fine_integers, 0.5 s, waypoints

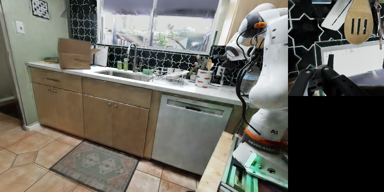R 708 400 300, 68 71 -19, -71 70 6, 76. Camera -715 111 284, 73 59 -33, 65 -75 10
70793,39962,29963,-6559,16777,6315,7570

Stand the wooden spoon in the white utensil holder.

67201,37275,33153,-6707,16894,6413,7599
